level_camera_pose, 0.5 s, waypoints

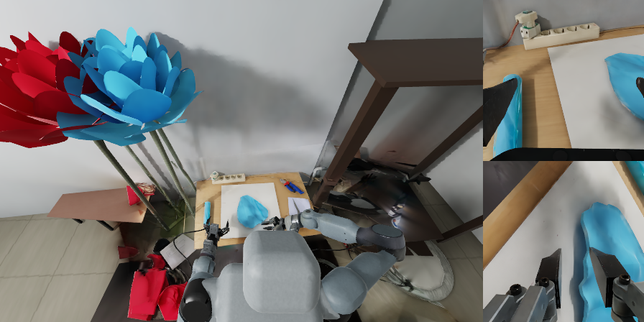R 128 1204 473, -78 61 12, -45 -69 57, 27. L -136 1108 487, 15 29 95, 99 2 -16, 101. Camera 1249, -1 77 64, 100 1 0
R532801368422561512455431557027 L466777372515529595599502484101

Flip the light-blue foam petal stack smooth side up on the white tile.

R542783366422561512455431557028
